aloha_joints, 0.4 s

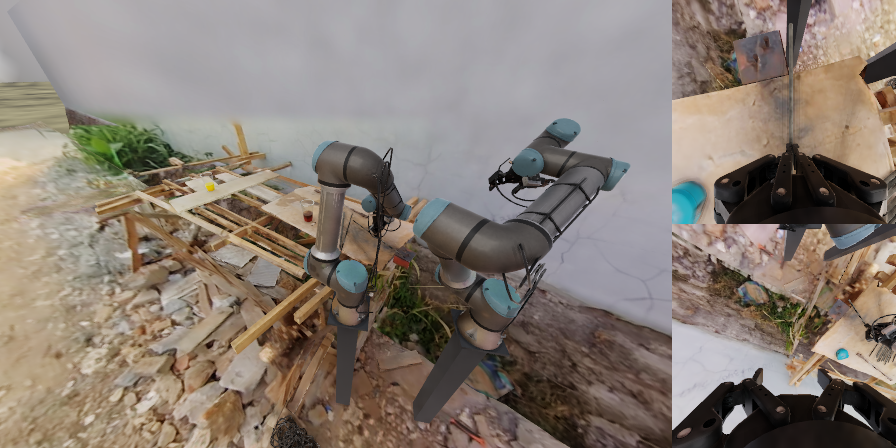R joints 44 -126 110 -95 -70 -40, 380 -314 425, 49 1 -87, 1 100 2, 87. L joints 63 -78 123 -134 -90 -73, 477 159 46, 0 0 -100, -73 69 0, 5. Camera -567 213 834, 81 14 -57, 18 -98 1
[1.103, -1.369, 2.142, -2.347, -1.573, -1.274, 0.05, 0.776, -2.194, 1.919, -1.665, -1.216, -0.701, 1.00]

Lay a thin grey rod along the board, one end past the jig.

[1.013, -1.419, 2.210, -2.365, -1.571, -1.567, 0.00, 0.776, -2.194, 1.919, -1.665, -1.216, -0.701, 1.00]
